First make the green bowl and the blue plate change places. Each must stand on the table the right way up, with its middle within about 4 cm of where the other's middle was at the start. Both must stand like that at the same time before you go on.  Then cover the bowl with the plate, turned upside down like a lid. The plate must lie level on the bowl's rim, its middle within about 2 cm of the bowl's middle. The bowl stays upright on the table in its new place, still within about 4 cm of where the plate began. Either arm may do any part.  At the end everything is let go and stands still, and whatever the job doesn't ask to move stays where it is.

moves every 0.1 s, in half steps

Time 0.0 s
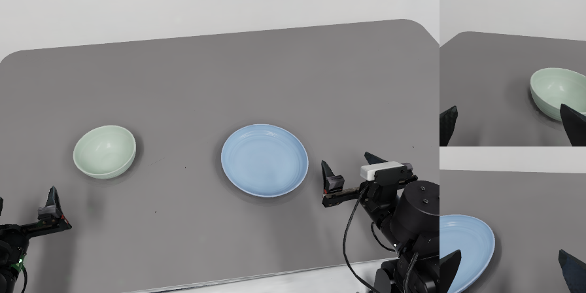C554 R558628331479528594598501521090 L411625312485522596598492518090

R498500500495502503500 L502500502497498495500
R494500499493506507500 L503498505495494493500
R488496496484512514500 L507492509490486484500
R486496496477518521500 L506486515487480478500
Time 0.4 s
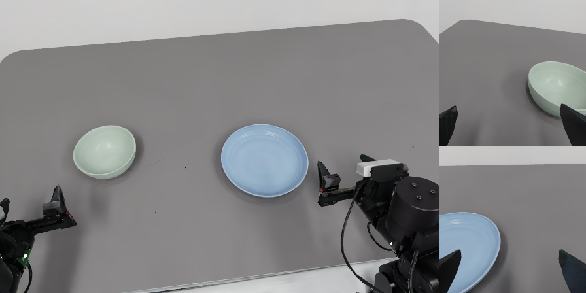C554 R555628331480534592598507518090 L413627313483530594597487522090

R486496496474522527493 L504484517484474473493
R486500496472524528493 L506486517482474471493
R485502494472526530492 L508490515480472471493
R485502494470526530495 L508498513478472469500
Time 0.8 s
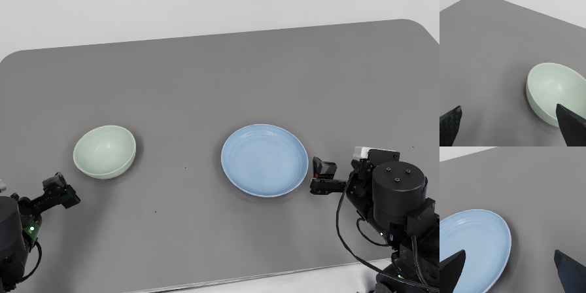C554 R552628330485547587597525503081 L415625316476546586589475538081

R485504492470526530494 L508500513478472469495
R483506492470526528500 L510502514478474471500
R483508492470524528495 L512502512476474470495
R483508492470524528500 L513502510476474470500
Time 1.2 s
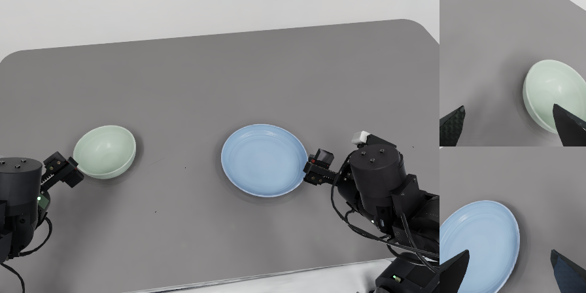C554 R548629328488561578590540483075 L418625320473563573576467556076

R481508489470524528494 L515504510476476470495
R480512487470522528500 L517508508476476470500
R480512485468522528494 L517508508476476470495
R478512485468522528500 L517508508474476470500
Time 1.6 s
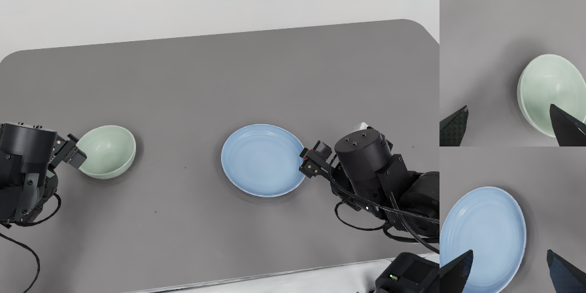C554 R544630326486572567579549464067 L421625322476577559559463572070

R480514487468524528495 L519508509474476470494
R480516485468524528500 L519510507474476470500
R480516485468522528494 L520512505474476470495
R480514485468522528500 L520512505474476472500
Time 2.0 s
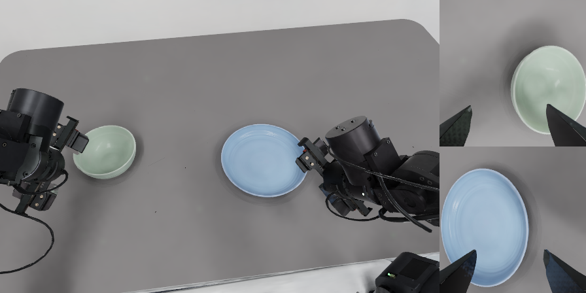C554 R540633324481582555564553444061 L425627325485589544541465584064

R482514485470522526495 L520512505474476472495
R484514486475518523500 L518512502475478474500
R490510488482514516500 L512508500480484481500
R493506493486510510500 L512508498484488486500
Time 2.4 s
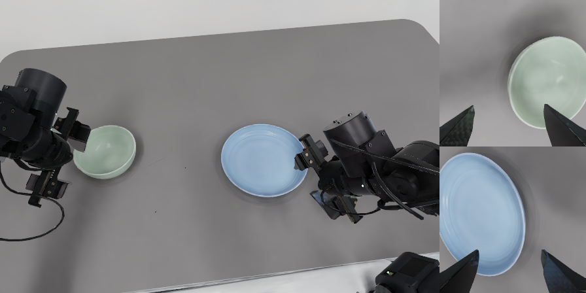C554 R538634322475585545551552431058 L428628327494595531525471592060

R495504495489508507500 L512508500484488486500
R497506495491506505500 L512510500484488486500
R499504496494504503500 L506506497487490490500
R501504496 L505506497489492492500
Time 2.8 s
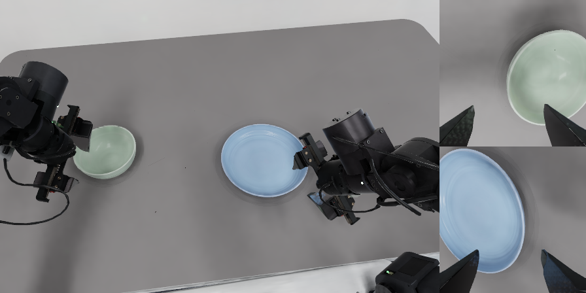C554 R537635322473586543547551428058 L430629328501597525516475596060

R502502498 L504504499489492492500
L505504497491496495500
L501504494494498499495
L499504494
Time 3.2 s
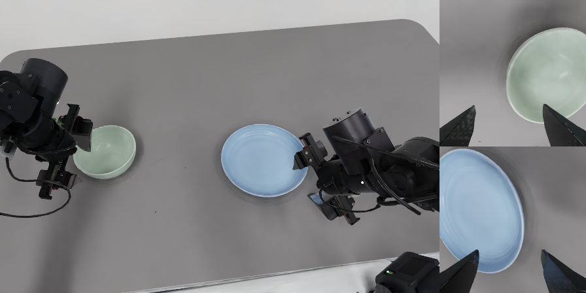C554 R537635322473587542547550427058 L431629328503597522512477597057

L499502494
L499502494
L497502494
L497502495
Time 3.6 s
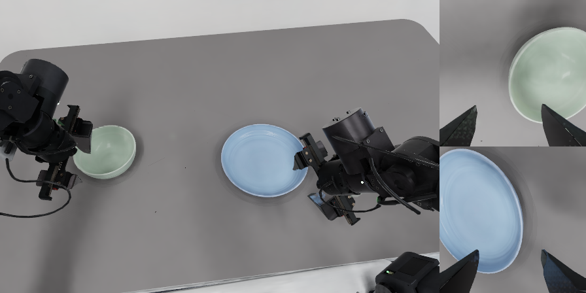C554 R537635322473587542547550427057 L431629328503598521512479597055

hold
hold
hold
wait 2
R497514506500500500493 L499514504500500500495
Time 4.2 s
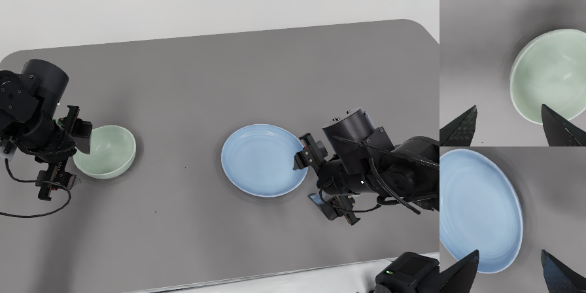C554 R537635322474587542547550427056 L431630328502598521512479597054

R492528511500500500493 L501528508500500500495
R487550520500500500487 L500550514500500500487
R482562528502500500490 L500564516500500500489
R484558528504500503483 L500560516502500500483
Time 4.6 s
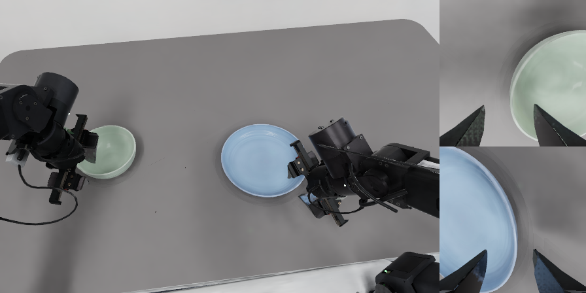C554 R535646325475588540547547426040 L431639329502598520512480597039

R486546524506500503488 L500548514502500498488
R490528517504500503488 L498532512502500498488
R492520511502500502493 L499524508500500500494
R495512503502500502486 L501512504500500500487
